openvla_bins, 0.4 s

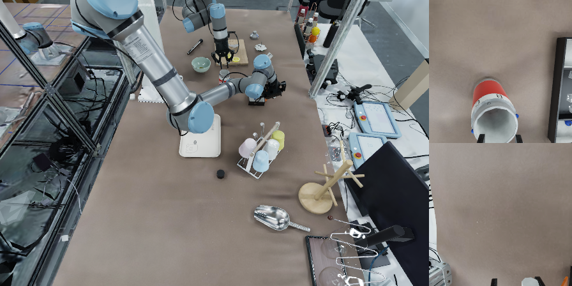R 360 -277 1275, 46 32 83, -88 22 41, 44. L 61 -463 1329, 16 69 71, 98 -5 -17, 35. Camera 1000, 0 -58 -81

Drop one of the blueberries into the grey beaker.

128 128 128 128 128 128 128 128 127 127 128 128 128 134
